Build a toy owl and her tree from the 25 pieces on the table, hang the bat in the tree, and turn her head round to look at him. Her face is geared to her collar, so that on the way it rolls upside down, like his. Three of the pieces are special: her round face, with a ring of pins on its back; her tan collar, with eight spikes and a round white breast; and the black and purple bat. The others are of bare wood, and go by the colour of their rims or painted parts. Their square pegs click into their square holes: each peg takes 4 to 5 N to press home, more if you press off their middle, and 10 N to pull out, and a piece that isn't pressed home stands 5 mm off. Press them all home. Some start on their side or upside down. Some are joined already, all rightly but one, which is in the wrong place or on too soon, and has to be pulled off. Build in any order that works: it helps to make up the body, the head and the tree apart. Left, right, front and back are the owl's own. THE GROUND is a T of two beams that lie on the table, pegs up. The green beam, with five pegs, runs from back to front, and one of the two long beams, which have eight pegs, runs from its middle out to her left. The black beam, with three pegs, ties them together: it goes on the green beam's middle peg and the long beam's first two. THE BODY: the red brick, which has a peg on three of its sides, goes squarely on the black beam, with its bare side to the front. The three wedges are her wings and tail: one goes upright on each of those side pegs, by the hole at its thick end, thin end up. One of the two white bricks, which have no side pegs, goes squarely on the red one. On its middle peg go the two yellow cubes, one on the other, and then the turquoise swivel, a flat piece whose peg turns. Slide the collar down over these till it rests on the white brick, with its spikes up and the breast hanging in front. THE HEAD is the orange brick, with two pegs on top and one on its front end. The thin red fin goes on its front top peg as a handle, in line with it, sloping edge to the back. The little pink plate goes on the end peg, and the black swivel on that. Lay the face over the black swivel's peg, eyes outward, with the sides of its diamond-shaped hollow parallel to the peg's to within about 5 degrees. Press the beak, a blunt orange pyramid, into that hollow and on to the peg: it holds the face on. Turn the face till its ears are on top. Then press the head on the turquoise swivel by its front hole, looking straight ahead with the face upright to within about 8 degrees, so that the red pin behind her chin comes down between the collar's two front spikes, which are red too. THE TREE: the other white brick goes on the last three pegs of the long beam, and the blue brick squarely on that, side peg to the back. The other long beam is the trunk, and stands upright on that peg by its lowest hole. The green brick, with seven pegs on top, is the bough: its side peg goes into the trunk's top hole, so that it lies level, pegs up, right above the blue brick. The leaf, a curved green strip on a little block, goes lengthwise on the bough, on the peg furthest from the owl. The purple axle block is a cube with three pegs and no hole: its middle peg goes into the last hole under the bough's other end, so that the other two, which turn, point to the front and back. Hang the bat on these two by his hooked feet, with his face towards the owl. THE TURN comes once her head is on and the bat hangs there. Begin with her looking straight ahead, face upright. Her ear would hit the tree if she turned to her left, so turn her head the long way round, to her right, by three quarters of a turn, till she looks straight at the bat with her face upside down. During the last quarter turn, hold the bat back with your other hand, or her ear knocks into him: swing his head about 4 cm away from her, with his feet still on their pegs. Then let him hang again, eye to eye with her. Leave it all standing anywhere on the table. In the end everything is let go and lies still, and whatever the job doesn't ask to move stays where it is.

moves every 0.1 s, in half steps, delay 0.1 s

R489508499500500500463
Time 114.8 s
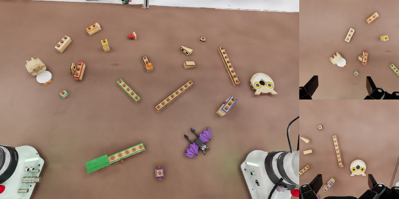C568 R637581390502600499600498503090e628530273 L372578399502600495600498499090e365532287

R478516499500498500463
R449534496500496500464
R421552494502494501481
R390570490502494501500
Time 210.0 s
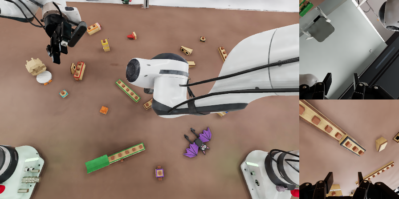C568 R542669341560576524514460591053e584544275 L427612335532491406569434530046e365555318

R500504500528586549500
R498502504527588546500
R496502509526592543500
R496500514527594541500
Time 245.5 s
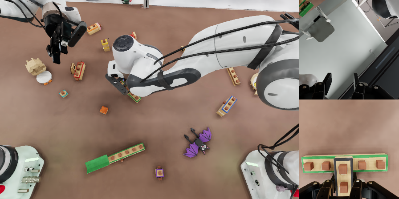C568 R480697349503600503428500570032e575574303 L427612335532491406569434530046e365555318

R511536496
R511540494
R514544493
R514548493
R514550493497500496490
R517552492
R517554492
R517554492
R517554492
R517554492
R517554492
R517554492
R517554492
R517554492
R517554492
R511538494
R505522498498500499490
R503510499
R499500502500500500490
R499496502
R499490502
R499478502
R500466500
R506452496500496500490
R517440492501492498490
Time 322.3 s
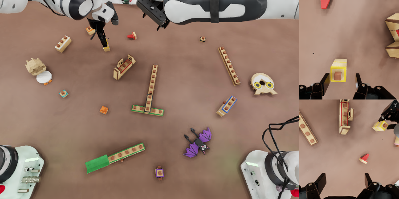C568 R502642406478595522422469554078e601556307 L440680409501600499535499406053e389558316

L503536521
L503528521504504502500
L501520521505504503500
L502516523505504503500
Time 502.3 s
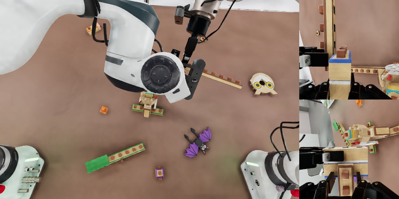C568 R533634343471560425520580556047e608546300 L521635341521581555469559425032e400538280

R497500496 L506492505
R497500496 L506492505
R497500496 L506492505
R497500496 L507492503
R497500496 L505494503
R497502496 L504496502
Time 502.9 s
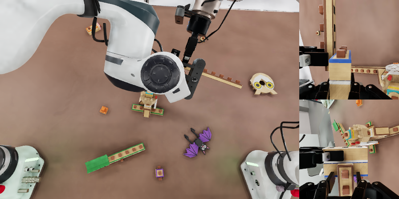C568 R533634343471560425520580556046e608546300 L522635342521581555469559425032e400538280

R499498502
R504496506
R509486519
R512478530
R524466542
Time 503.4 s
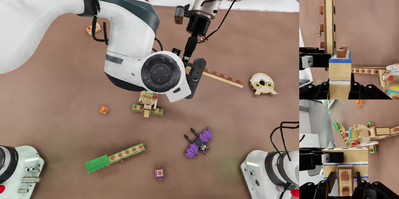C568 R533633343471560425520580557046e608546300 L522634342522581555470559425032e400538280

R533458551503500499500
R565458550507498499500
R595460547513498500500
R640462535524496500500
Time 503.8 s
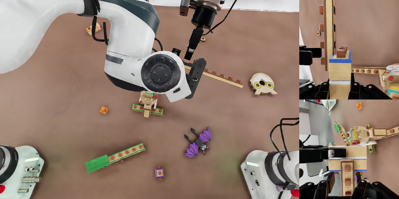C568 R537628348469561427519579558046e611545299 L522634342522581555470559425032e400538280

R675460523532496502500
R700458508538496500507
R710456495541496502507
R712460491544496501506
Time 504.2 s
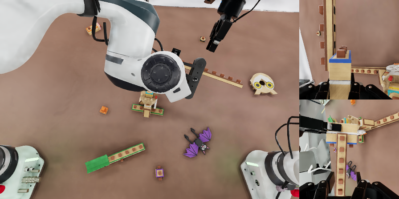C568 R561622354469570436516570569050e618538291 L522634342522581555470559425032e400538280

R708464490544496501500
R707468492545494499500
R704470494543494498500
R684470494543494498500
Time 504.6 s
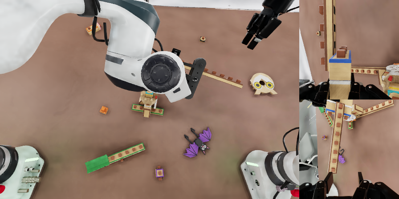C568 R592616354469582452513554583053e625530273 L522635342522581555470559425032e400539280

R665468492543494498500
R597468477544492496500
R538468462544492496500
R449468440543490494500
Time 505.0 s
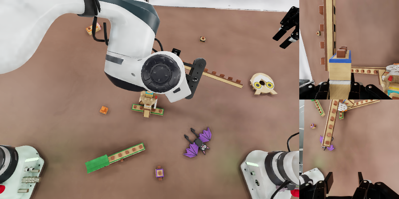C568 R614611354469590469511536593053e628527257 L522635342522581555470559425032e400539280

R389468421544490492500
R344468409545490490500e485532303
R322466403546494491500e490546305
R320464404545498493500 L495498496494502499490
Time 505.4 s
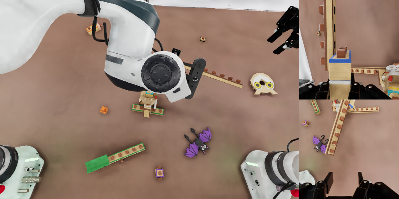C568 R599607344473595486504516599053e627529235 L522635342522581555470559425032e400539280

R325464407545500494500 L490496493487504500490
R328462410544500496500 L476488480471508500490
R328460415544498496500 L464482470455514501490
R325458415542498495500 L445468461438518500490
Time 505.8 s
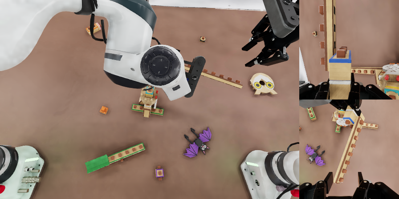C568 R571603330478597506499494600053e627536212 L521635340521585548469553421032e399538281

R323458416542498495500 L428456455428522497490
R320456417540498495500 L415450447422524496490
R320452417539496496500e492522470 L406452440419524497490
R317448418537496496500e478512485 L407454434419524497490
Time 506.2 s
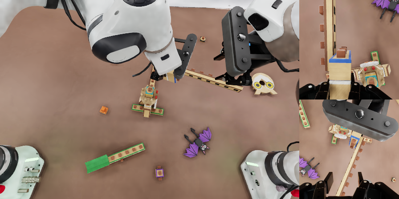C568 R545599317483595527495472596053e627543201 L513630335524596510461519410032e392536282

R314442421537494496500 L417452432418524497490
R333450437534496494500 L429450431416524496490
R350460453528498493500 L438448435413524492490
R388476485518500495500 L448450438412524490490
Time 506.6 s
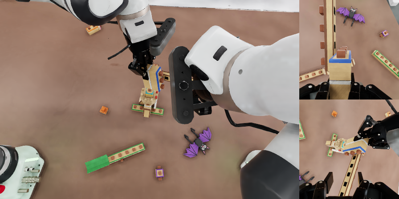C568 R520596304485588544489454588053e623547197 L497624326520592468453481414032e386535284

R415488506510500498500 L457452440408522488490
R444492520 L467458447413520488490
R461492521 L476462453420518487490
R471486515497502505500 L491466463438514486490
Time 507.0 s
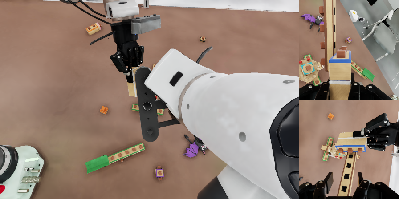C568 R510598303489585551487448584053e616548197 L486619319514572432446448434032e384539295

R474482508497502505500 L501470470451510486490
R475478501499502506500 L511472476468506487490
R476476500499502506500 L516474481481502489490
R476476500 L517476484488500488490
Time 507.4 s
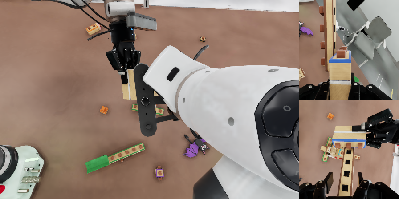C568 R510599304488586550487449585053e615547198 L483618316512556418442436449032e384545305

R478476501 L514478484492500489490
R480480500 L512480484492500489490
R485486499 L511482485491500491490
R491492500 L508486488494500493490
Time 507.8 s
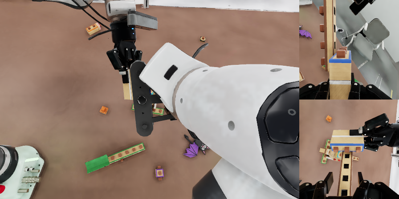C568 R508597304487585551489448584053e615546200 L484616315513554417441436450032e384546305

L503492493496500494490
L502498496
R506500501
R506500501 L496504498
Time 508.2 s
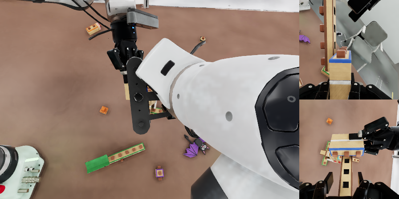C568 R506596304486586550489449585053e614544201 L485614314514551415439437452032e384546305

R505500498 L497504496
R505500498 L497504496
R505500498 L497504496
R505500498
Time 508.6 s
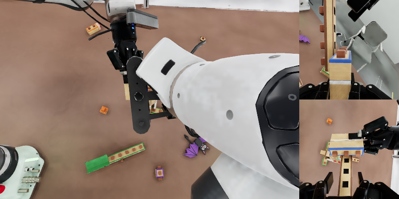C568 R506596304486586550489449585053e614544201 L485614314514551415439437452032e384546305

R505500498
R505500498
R505500498
R505500498
R505500498
R505500498
R505500498
R504500500
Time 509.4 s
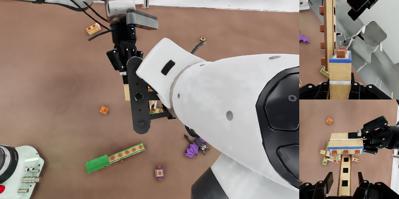C568 R506596304486586550489449585053e614544201 L485615314514551415439437452032e384546305

hold
hold
hold
hold
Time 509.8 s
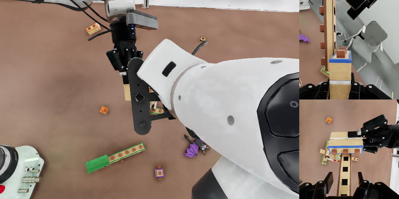C568 R507596304487585550489448585053e615545201 L485615314514551415439437452032e384546305

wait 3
R496514505502500501500
R492526507
R491538515
R486546520
R484546525
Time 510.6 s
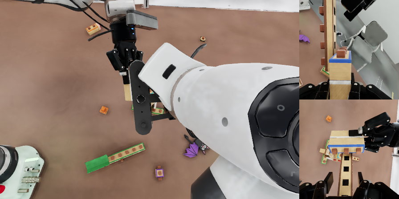C568 R508599305487585551489448585053e614545200 L485615314514551415439437452032e384546305

R482544529
R479538526
R479532521
R475526515496502505500
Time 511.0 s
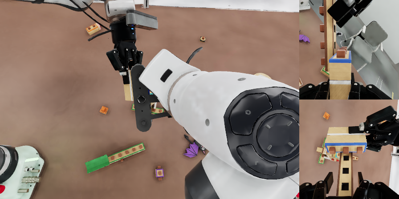C568 R508604308489584553489446583053e612546200 L485615314514551415439437452032e384546305

R475520510495500506500
R475516506495500506500
R474514503495500506500
R476514500495500506500
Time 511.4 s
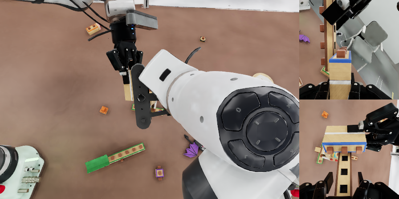C568 R508606310489584553489446583053e611546201 L485615314514551415439437451032e384546305

R476512500495500506500
R476512500495500506500
R479512501494500504500
R484508501494502504500
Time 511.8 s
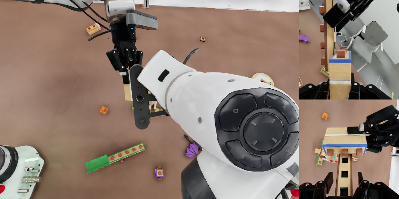C568 R507607310488584553489446583053e611545201 L485615314514551415439437451032e384546305

R489504499
R490496498
R493494497
R497494496500500500460
